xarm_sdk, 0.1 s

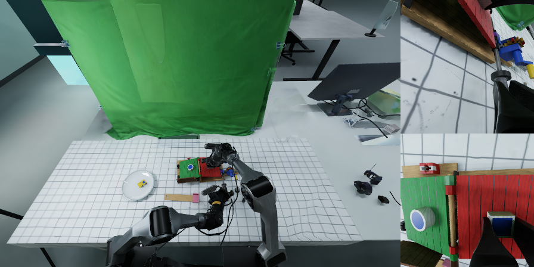R 422 -82 63, 15 24 -96, 13 -97 -22, 30. L 293 -149 40, 82 -30 -49, 11 -76 64, 13. Camera -58 -43 899, 65 2 -76, 2 -100 -1
right.set_servo_cartesian([421.6, -81.9, 62.9, -167.2, -10.0, 5.3])
right.set_gripper_position(257)
left.set_servo_cartesian([293.1, -149.2, 39.5, 127.4, -35.8, 45.6])
left.set_gripper_position(113)

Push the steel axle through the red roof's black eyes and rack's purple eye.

right.set_servo_cartesian([421.6, -81.9, 62.9, -167.2, -10.0, 5.4])
right.set_gripper_position(0)
left.set_servo_cartesian([304.6, -148.1, 39.4, 126.8, -36.5, 46.5])
left.set_gripper_position(0)
